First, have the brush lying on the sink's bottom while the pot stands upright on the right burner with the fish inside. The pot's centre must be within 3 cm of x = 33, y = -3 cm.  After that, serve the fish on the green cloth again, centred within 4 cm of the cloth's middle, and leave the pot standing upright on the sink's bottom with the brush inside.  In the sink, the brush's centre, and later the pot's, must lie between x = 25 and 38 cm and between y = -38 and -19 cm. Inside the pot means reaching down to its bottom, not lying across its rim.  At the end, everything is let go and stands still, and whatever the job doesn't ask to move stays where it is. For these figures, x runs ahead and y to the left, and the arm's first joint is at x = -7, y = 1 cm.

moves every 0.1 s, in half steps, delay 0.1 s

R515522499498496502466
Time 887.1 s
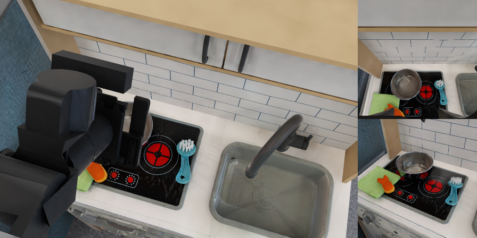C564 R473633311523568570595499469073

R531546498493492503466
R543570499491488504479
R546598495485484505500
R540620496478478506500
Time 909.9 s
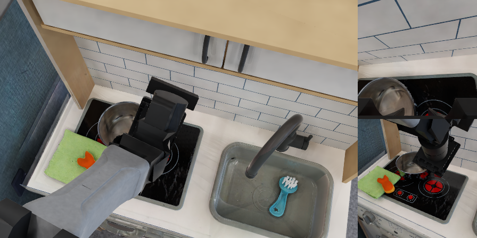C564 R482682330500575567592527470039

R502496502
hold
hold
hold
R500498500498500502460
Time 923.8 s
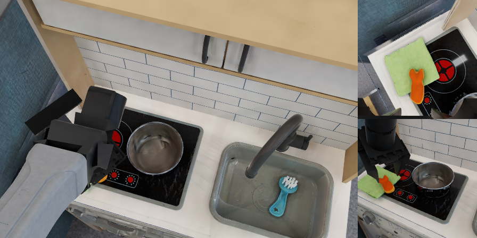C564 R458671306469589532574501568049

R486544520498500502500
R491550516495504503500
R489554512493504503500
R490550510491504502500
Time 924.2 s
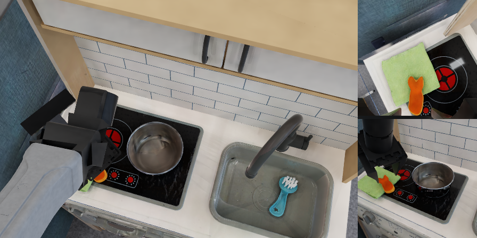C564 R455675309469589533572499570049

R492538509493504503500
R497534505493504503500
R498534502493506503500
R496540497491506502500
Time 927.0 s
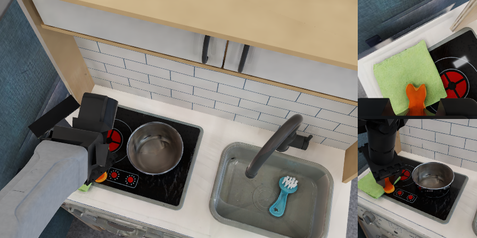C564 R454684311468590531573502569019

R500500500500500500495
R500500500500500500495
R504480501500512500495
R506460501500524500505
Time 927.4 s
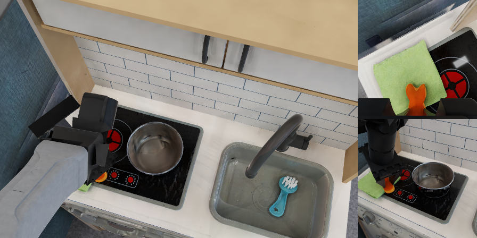C564 R454684311468590531573502568018

R522440504502536500500
R535420507504546501500
R551408512508552500500
R561406512510556500500
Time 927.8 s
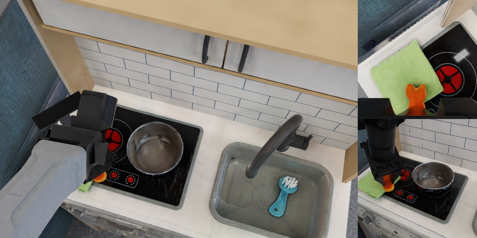C564 R455681311472590534582504557019

R570420506508558502500
R571432500504558501500
R575442501504556501500
R577448503506554501500
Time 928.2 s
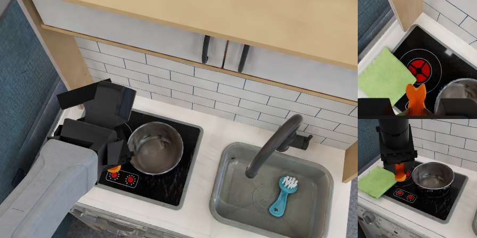C564 R465673314483589543595502532019

R555456501506540501500
R550464504506536499500
R547470508508532500500
R551468512511532498500
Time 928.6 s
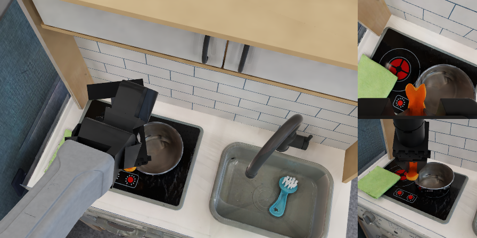C564 R474671313492589546599503511019

R550468516511528496500
R547470520511524494500
R541472521511518494500
R539476520511518496500
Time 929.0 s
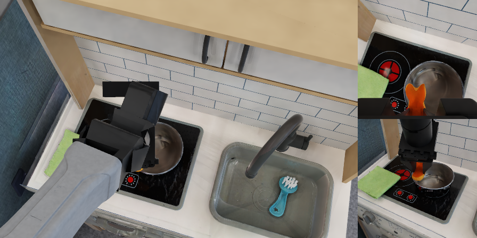C564 R478670313498588547600503499019

R539478518511516496500
R539480518511516496500
R539482520511516496500
R533482519509514496500
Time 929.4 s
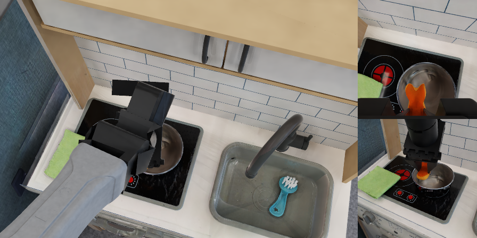C564 R481670314501587549600503493019

R527482516507510495500
R522480515507506497500
R520480512507504497500
R520480512507504497500
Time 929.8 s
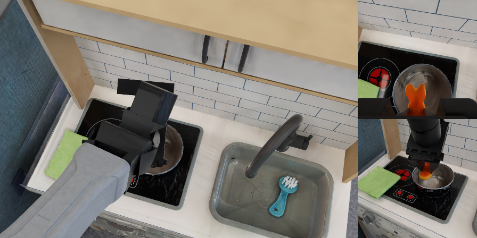C564 R483670315503587550599503489019

R518480512507504497500
R514482511505502497500
R509488508
R504496503
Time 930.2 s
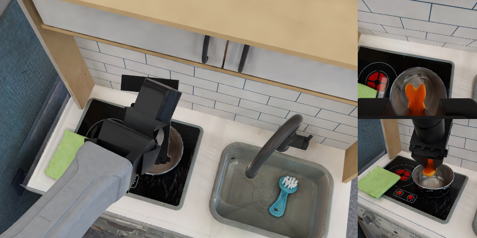C564 R485668316505585552599502488019

hold
R499504496
R499502496
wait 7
R500520502496500501500
R499538506494500501500
R500556510491500502500
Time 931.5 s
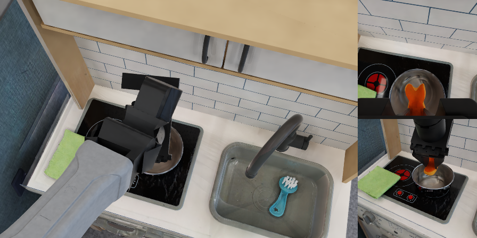C564 R485668316505586552599501488019

R501562515492500500500
R502544513
R502538513496500499500
R498534512
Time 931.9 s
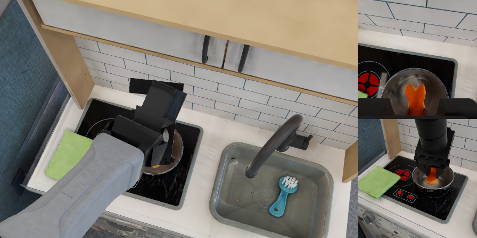C564 R486676317504589546599502487019

R496538511498498500500
R494532511
R492528509498498500500
R491528506
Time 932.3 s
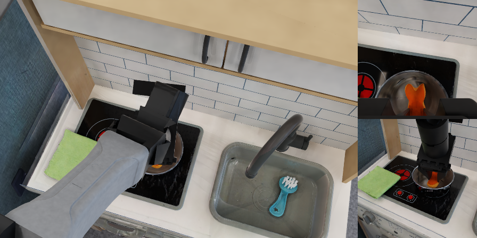C564 R487680318505589545599502486019

R489530504
R489530504498498502500
R489532502
R488530500
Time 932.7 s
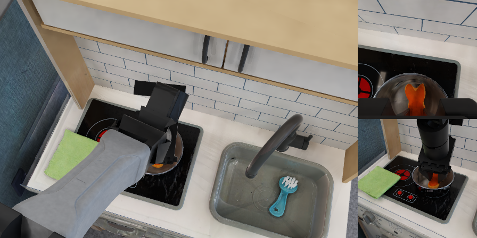C564 R488682318505589544599501486019

R488524500
R488518500
R486516497
R486516497
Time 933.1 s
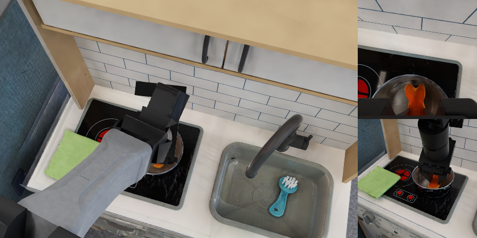C564 R488684319505590544599501486019

R486516497
R492510498
R498504500
hold
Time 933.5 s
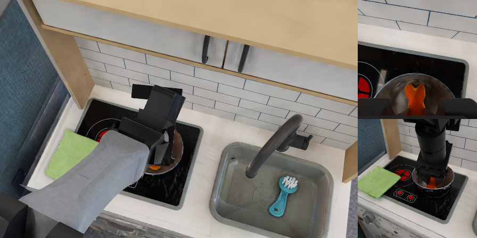C564 R486686318504590543599502488019

hold
hold
hold
hold
R500500500498500500527
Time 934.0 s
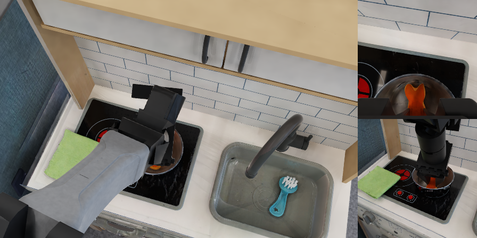C564 R486686319504590544599502487019

R500500500498500500527
R500500500498500500518
hold
hold
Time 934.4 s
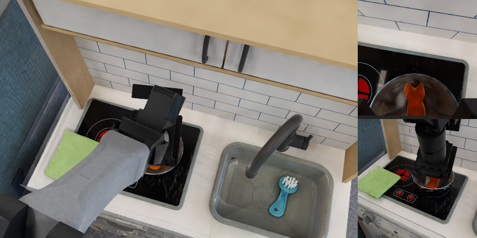C564 R486686318504590543599502487046

hold
R498480500502500500500
R498464498504500499500
R499440496508500500500
R498418491515500499500
R498402489521500496500
R498400489523500497500
R495432487516498499500
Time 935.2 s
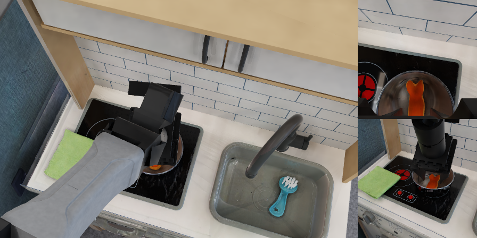C564 R486678318507588548599500487046

R491468482507498504500
R488492479500498508500
R486496481498498508500
R487492485501498506500
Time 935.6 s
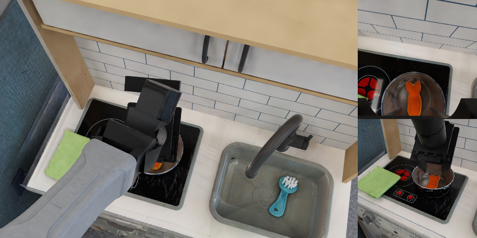C564 R487673318509585552599498486046

R489490485501498506500
R490490488503498507500
R493488493
R496490497
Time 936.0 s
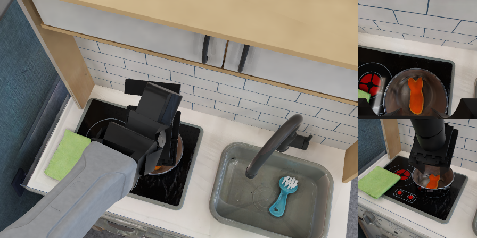C564 R486673316506586551599501487046

R496494501
hold
hold
hold
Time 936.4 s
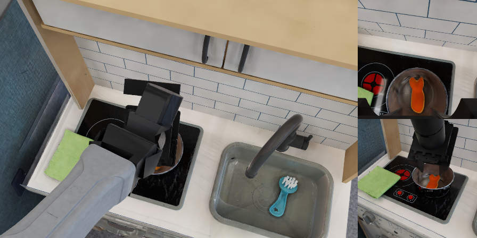C564 R485671316505585552599502487046

R501524506496496499505
R502542511492496498505
R504544511492496498500
R508556512490496498500
R509556516492494498500
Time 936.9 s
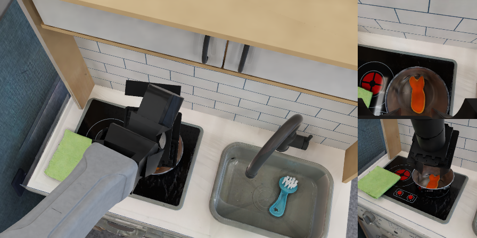C564 R485674316504586550599503487050

R511554518495494497500
R510548520497494495500
R512536523499494494500
R510532522500494492500
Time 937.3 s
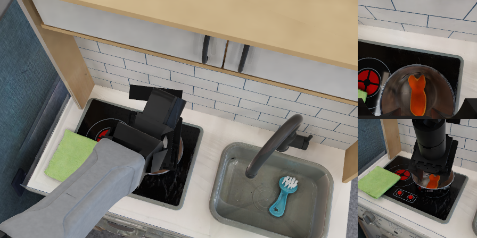C564 R485680316502589546599504488050

R508534520499494494500
R508536520499494494500
R511540517499494494500
R509538516499494494500
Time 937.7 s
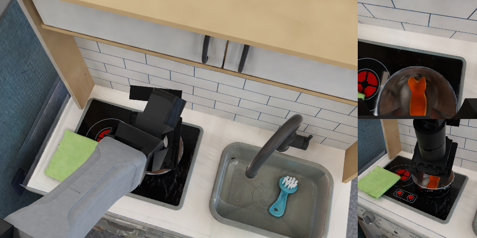C564 R485682316502589546599504489050

R509532514499494494500
R509526516499496494500
R509522516499496494500
R509522516499496494500
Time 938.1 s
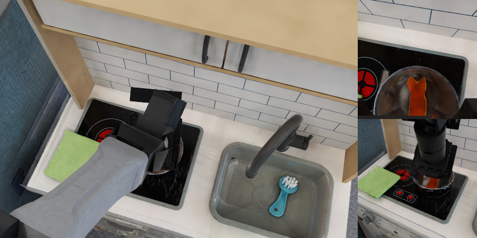C564 R485683316501589545599504489050

R509522516501496494500
R509516514501496494500
R510506512501498494500
R507502507
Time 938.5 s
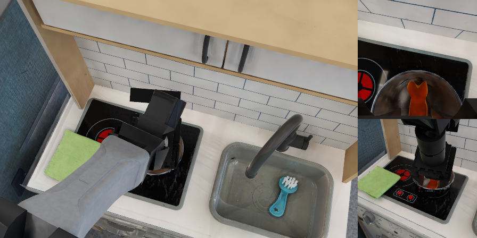C564 R485686318501589546600503491050

R505500503
R506498501
R504498501
R504498501
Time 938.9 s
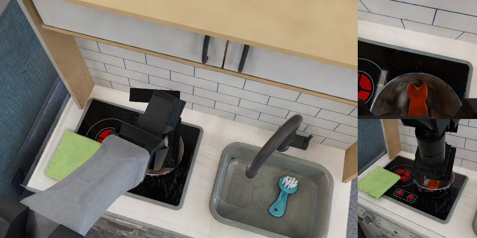C564 R485686318502589546600502492050

R504496503
R504496503
R502496502
R502496502
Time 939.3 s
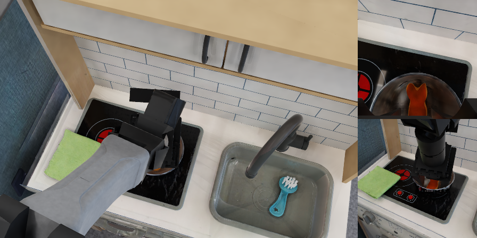C564 R486686318502589545600502492050

hold
hold
hold
hold
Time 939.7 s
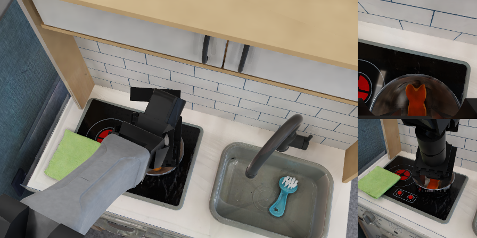C564 R486686318503589546600501491050

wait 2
R498500498500500500495
R498500498500500500495
R498500498500500500489
R498500498500500500489
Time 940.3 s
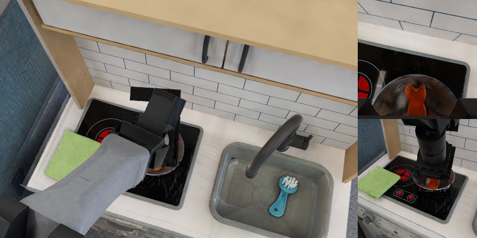C564 R486686318503589546600501491042

R498500498500500500495
R498500498500500500489
R498500498500500500489
R498500498500500500489
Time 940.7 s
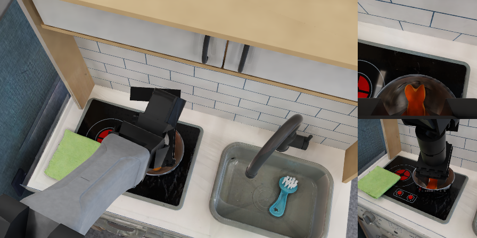C564 R486686318503589546600501491024

R498500498500500500490
R498500498500500500489
R498500498500500500490
R498500498500500500491
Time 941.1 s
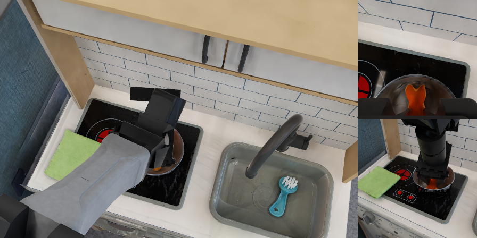C564 R486686319503589546600501491018

R498500498500500500495
R498500498500500500495
R498480498504500501495
R498460500508502500505
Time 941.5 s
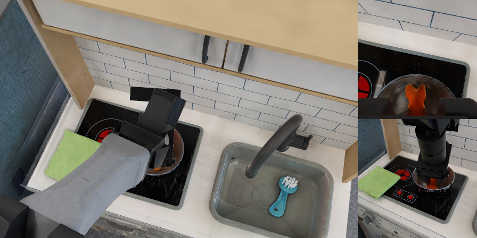C564 R486686319503589546600501491018

R498432500516502499500
R496408499523504499500
R479408492524504501500
R462420486522506504500
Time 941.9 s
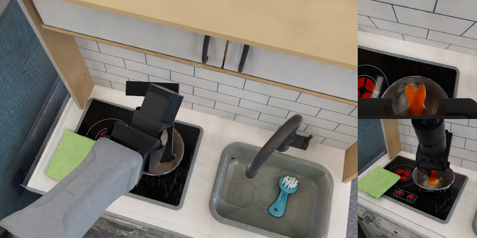C564 R487677320507584553600498491018

R437450481513504509500
R417468485506500509500
R405490487498498510500
R407502485494500509500
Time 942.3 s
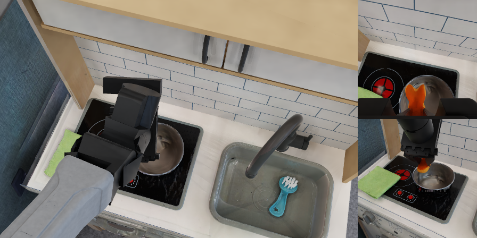C564 R480668319507579560600498491018

R415516478489504506500
R421526476487506505500
R426532475485506503500
R429536477485506503500
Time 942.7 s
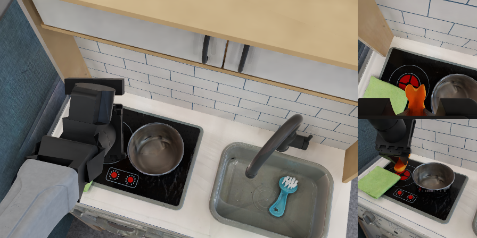C564 R463669319502581558600500497018

R433538480485506501500
R438540481485506501500
R460536486487508502500
R472542488487508502500
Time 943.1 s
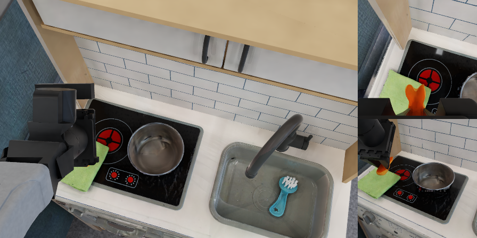C564 R452673317500584555600500500018

R480546488487508502500
R478546489487506502500
R477540493490504500500
R484532499494504501500
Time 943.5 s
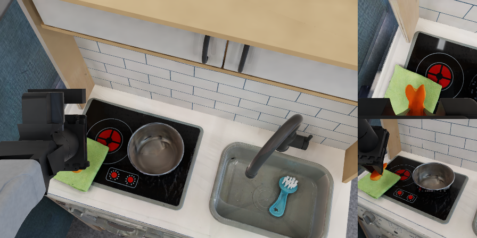C564 R446677315500587549600500499018

R490528500496506501500
R496528501496506501500
R498532502496504501500
R496534501
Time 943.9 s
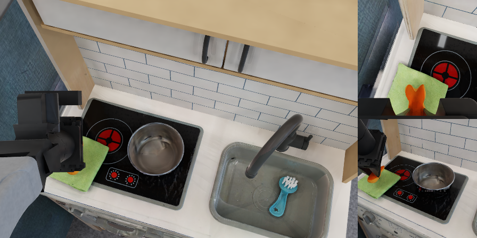C564 R444680315500588548600500499018

R496532499496502501500
R498526502
R500518502
R499514504
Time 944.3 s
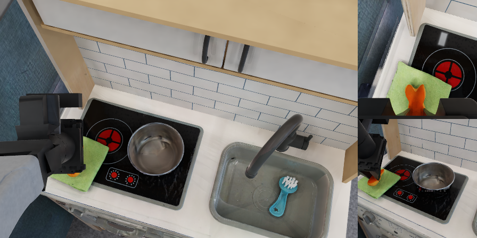C564 R444682315500589546600500500018

R499514504
R500514502
R500514502
R500512500
R500508500
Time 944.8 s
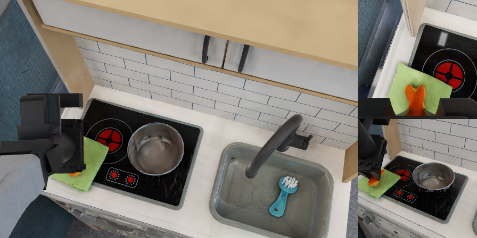C564 R443683315500589546600500500018

hold
hold
hold
hold
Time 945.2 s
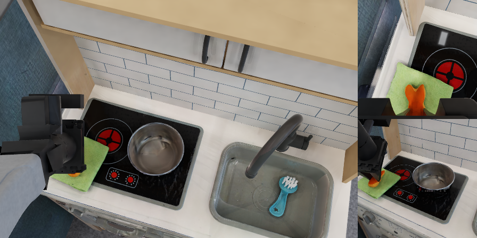C564 R443684315500589546600501499018

hold
R500500498500500498528
R500500498500500498528
R500500498500500500518
hold
